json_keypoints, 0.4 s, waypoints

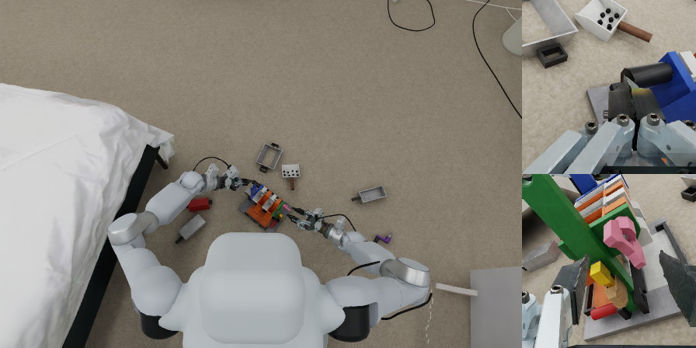R 363 -146 117, 48 85 -22, 66 -51 -55, 57. L 503 37 125, 23 -81 -55, -82 -46 34, 0. Camera 43 -14 1495, 34 0 -94, 1 -100 0
{"right": {"points": [305.0, -247.7, 143.3, 337.5, -126.1, 138.1, 388.0, -165.6, 96.0]}, "left": {"points": [476.1, 133.6, 190.5, 494.9, 32.1, 128.5, 511.4, 41.3, 121.7]}}

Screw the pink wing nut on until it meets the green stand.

{"right": {"points": [299.5, -242.4, 146.9, 345.3, -130.5, 125.8, 384.1, -161.2, 110.5]}, "left": {"points": [475.5, 133.0, 190.8, 494.6, 31.7, 128.6, 511.0, 40.9, 121.8]}}
